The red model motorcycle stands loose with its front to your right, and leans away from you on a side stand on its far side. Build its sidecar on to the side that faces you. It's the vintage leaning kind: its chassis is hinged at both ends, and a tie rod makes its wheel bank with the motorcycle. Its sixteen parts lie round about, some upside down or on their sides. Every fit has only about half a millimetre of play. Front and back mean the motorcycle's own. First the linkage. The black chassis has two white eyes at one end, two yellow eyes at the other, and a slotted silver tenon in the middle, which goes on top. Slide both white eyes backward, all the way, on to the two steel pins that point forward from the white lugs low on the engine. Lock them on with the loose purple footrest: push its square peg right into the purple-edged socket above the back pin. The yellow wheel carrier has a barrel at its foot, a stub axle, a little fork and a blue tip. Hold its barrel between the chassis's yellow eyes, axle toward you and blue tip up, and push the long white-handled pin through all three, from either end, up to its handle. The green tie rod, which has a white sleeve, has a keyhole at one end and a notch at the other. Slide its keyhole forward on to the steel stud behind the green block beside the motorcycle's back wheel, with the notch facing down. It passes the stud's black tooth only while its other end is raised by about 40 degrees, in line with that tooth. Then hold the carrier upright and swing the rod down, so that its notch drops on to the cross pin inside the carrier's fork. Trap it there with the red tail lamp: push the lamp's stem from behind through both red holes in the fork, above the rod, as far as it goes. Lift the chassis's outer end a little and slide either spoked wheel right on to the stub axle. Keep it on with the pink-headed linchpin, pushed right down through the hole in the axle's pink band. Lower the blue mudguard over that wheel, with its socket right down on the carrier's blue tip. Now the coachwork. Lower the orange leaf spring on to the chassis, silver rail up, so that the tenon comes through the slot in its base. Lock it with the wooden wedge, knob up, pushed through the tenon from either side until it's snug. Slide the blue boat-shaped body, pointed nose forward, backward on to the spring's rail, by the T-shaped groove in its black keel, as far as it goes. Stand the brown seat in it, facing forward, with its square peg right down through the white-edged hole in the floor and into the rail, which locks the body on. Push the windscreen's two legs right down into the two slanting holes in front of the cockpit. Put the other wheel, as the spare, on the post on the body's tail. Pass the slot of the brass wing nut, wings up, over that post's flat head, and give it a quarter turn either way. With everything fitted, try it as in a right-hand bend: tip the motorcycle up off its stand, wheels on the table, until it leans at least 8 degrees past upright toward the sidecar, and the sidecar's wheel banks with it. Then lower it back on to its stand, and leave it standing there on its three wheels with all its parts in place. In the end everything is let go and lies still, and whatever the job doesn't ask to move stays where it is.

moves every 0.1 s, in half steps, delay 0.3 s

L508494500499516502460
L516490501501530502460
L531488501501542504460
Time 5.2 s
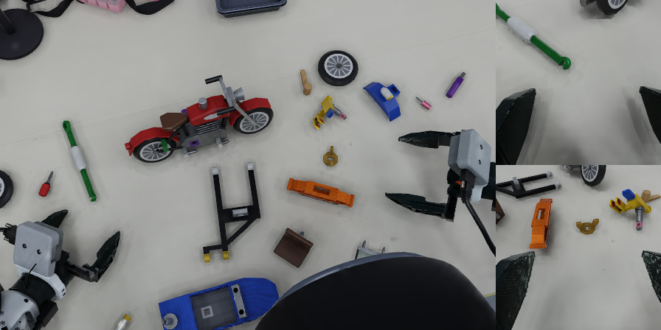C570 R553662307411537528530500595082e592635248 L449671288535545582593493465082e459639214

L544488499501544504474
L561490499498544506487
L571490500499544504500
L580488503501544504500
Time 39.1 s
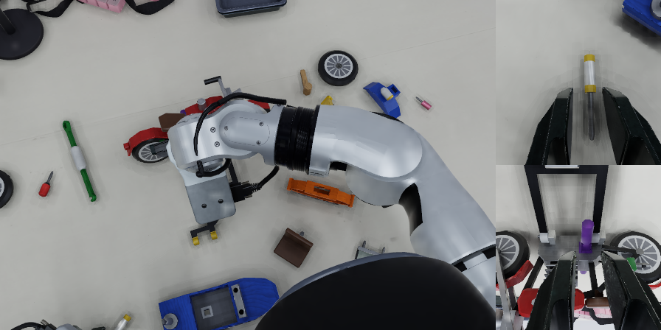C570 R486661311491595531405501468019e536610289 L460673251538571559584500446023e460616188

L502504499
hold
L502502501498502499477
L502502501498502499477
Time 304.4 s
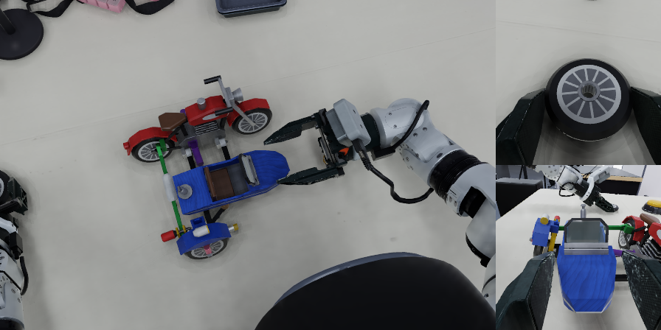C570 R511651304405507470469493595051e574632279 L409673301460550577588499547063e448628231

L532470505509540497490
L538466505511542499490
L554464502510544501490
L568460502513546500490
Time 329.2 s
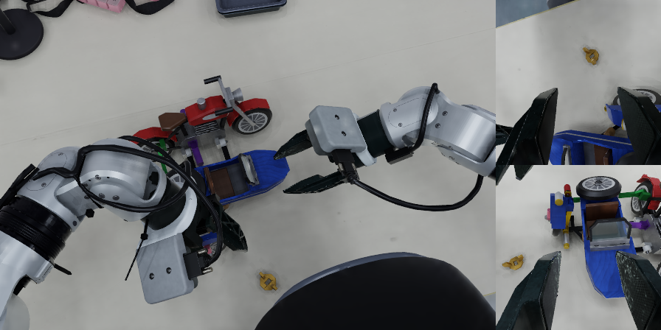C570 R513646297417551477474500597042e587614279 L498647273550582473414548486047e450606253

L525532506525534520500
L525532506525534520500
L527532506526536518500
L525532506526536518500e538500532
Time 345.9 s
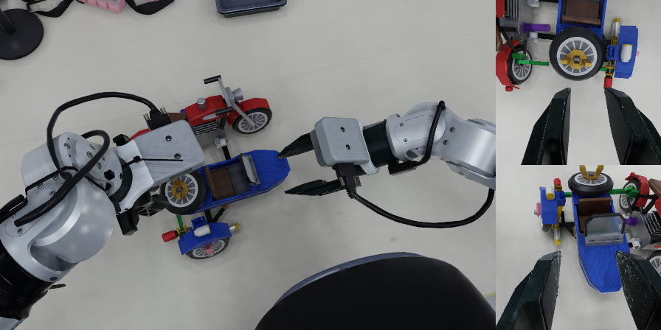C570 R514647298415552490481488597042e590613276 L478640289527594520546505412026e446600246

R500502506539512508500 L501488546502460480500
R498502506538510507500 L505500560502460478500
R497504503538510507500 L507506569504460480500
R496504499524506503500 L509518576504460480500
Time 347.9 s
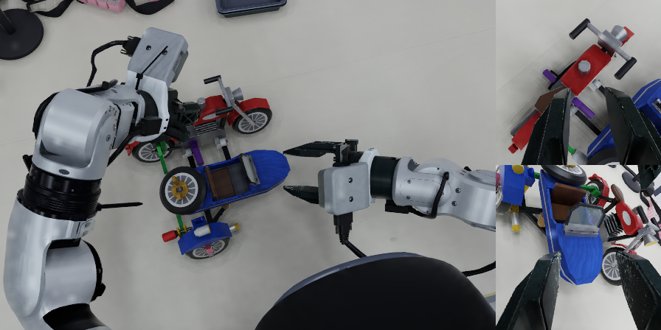C570 R515649300413544522495448585042e594614270 L485645320536580547590484458026e459613262

L506496502
L506500500
hold
hold
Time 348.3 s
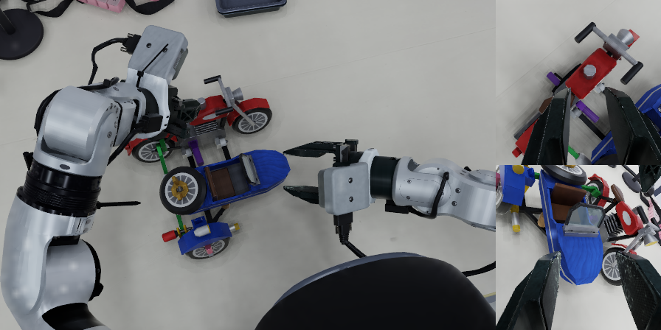C570 R515649300413544522495448585042e594614270 L485645321535580548590485459026e459613262

hold
hold
hold
hold
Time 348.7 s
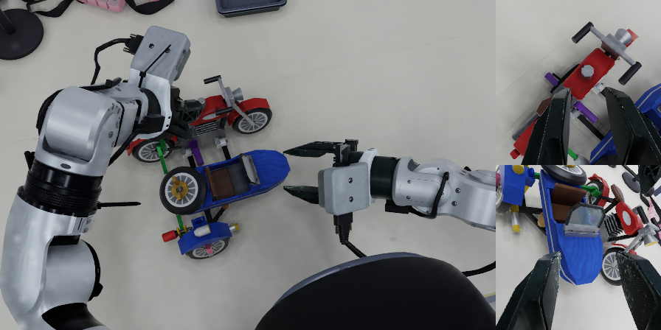C570 R515649300413544522495448585042e594614270 L485645321535580548590486458026e459612262

hold
L507508506501498498500
L509516511
L507516511
L502518509
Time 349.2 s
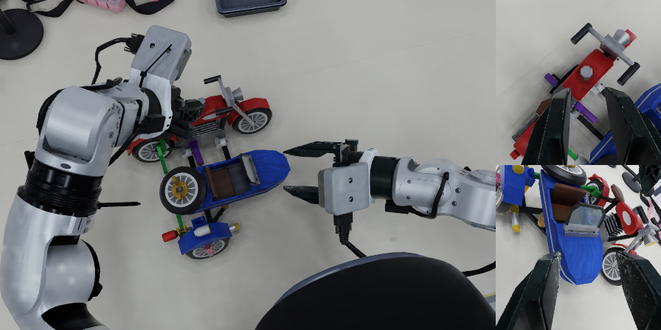C570 R515649300413544522495448585042e594614270 L486645321535580548590486458026e459612262

L502520507
L506522508
L504522507
L505522506
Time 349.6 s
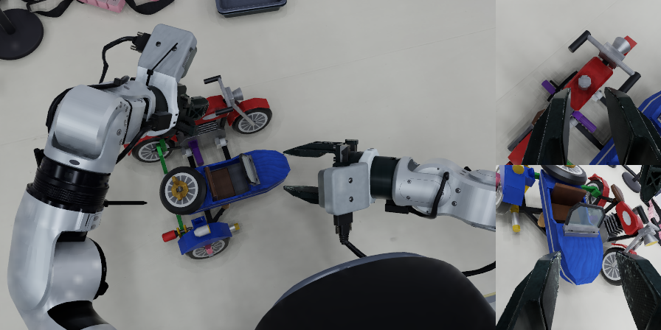C570 R515649300413544522495448585042e594614270 L487647323536579549590485458026e460613263

L505520506
L503516503
L500512500
L498508499
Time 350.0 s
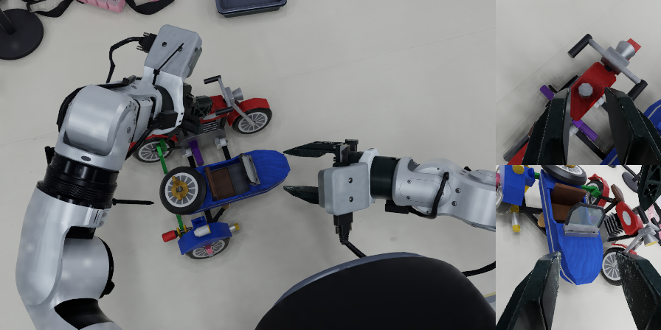C570 R515649300413544522495448585042e594614270 L488649324536579549590485458026e462614264

L499508498
L499508498
L499506498
L501504498
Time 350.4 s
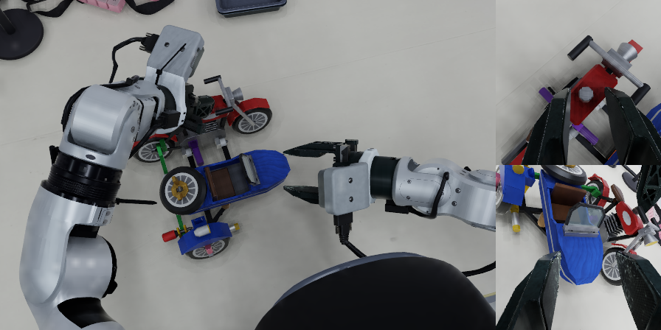C570 R515649300413544522495448585042e594614270 L489650325536579549590485458026e462614264

hold
L498504499
hold
hold
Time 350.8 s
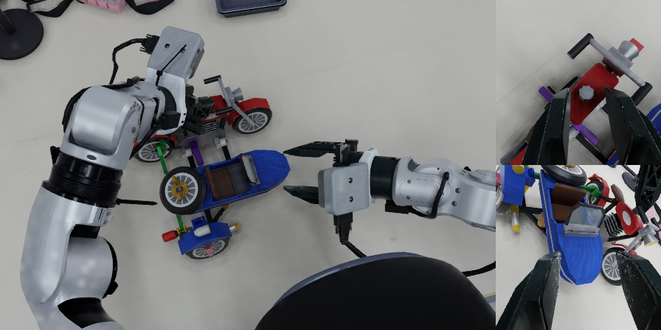C570 R515649300413544522495448585042e594614270 L489651325536579549590485458026e462614264

hold
hold
hold
L500502500500500500473
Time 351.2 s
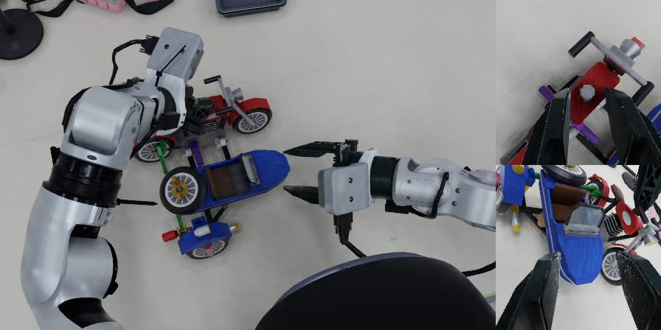C570 R515649300413544522495448585042e594614270 L489651325536580549590485458026e462614264

L500502500500500500473
L500500500500500500487
L501500498500502500489
L501500498500502500489
L501500498500500500489
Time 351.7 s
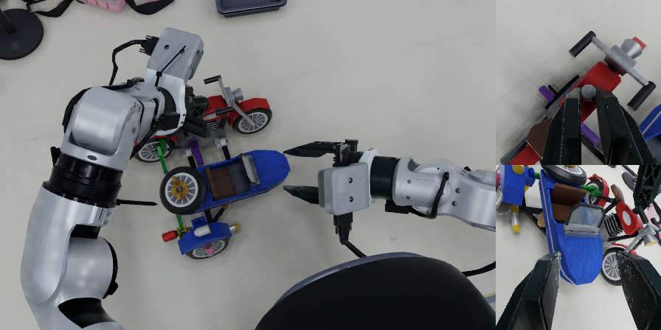C570 R515649300413544522495448585042e594614270 L488651325536580549590485459011e462615264

hold
hold
hold
hold
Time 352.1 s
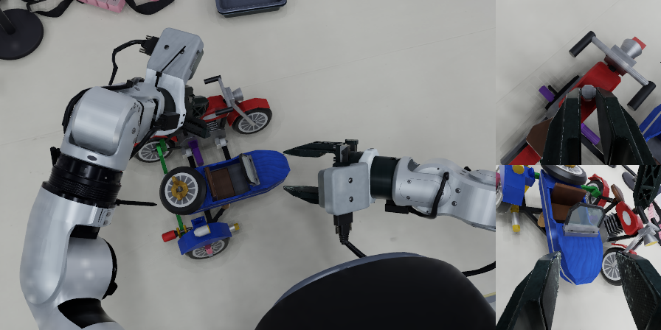C570 R515649300413544522495448585042e594614270 L488651325536580549590485458011e462615264

L502500494506500502490
L503498490513500504490
L506496487517500505490
L505498485519500508490
L505500483519500508490
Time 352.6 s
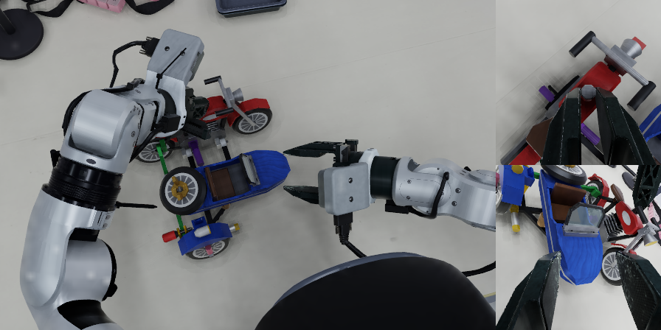C570 R515649300413544522495448585042e594614270 L489651324535579551590487458011e462616263

L507498483519500508490
L507498485519500508490
L505500485517500507490
L505502485517500507490
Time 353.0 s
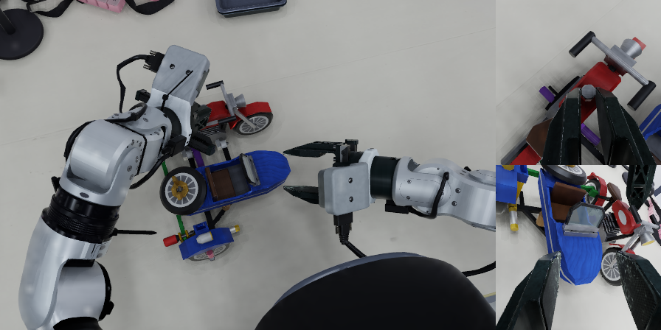C570 R515649300413544522495448585042e594614270 L489651322533574559590495457011e459622259

L505502483519500508490
L505502483519500506490e488516471
L507502483517502505490e488514471
L503502490511500505490
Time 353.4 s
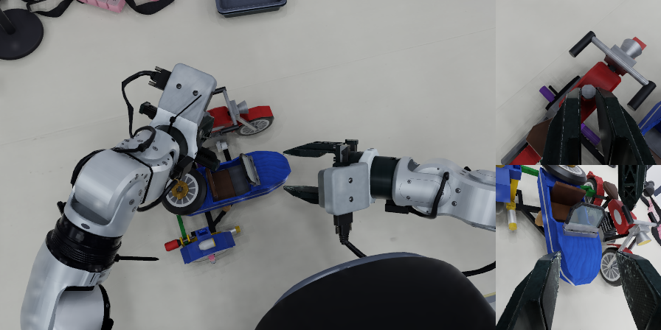C570 R515649300413544522495448585042e594614270 L490651319530568567590503457011e458626254

L505502489511500503490
L506502487513500504490
L505502489511500503490
L504502495506502502490
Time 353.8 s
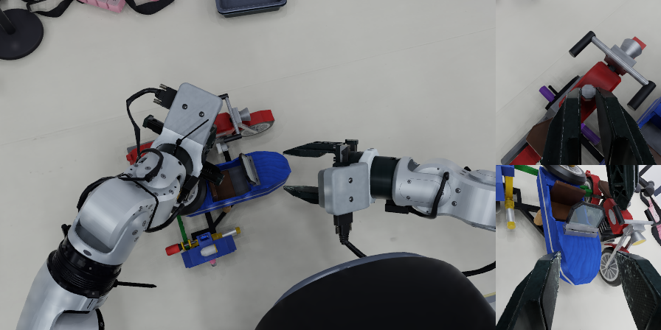C570 R515649300413544522495448585042e594614270 L491651317528563573590510457011e457629250

hold
hold
hold
hold
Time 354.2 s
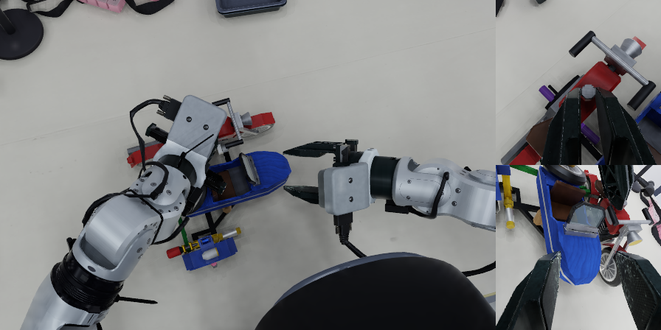C570 R515649300413544522495448585042e594614270 L491651315527559576590513458011e456631248

L498500506494500498490
L499500510487500496490
L496500513481500494490
L496500513481498492490
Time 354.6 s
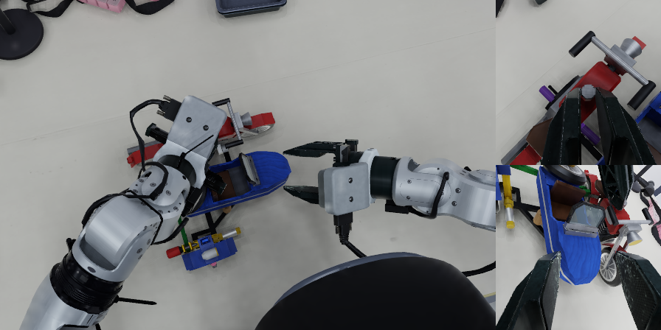C570 R515649300413544522495448585042e594614270 L491651315527559576589514457011e456630248

L495502515480498492490
L493502517480498492490
L495502515480500492490
L495502515481500492490
